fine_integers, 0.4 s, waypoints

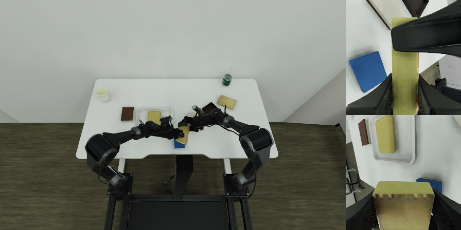R 289 -31 118, 7 71 -70, -5 -69 -72, 66. L 233 -9 125, 17 -71 -68, -18 -70 69, 28. Camera -161 32 1033, 50 0 -87, 1 -100 1
28925,-3081,11848,-23401,925,-559,6562,23327,-934,12501,23344,-1278,2869,2796

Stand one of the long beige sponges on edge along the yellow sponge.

28904,-3075,11841,-23393,906,-544,3253,23326,-935,12501,23345,-1273,2867,0
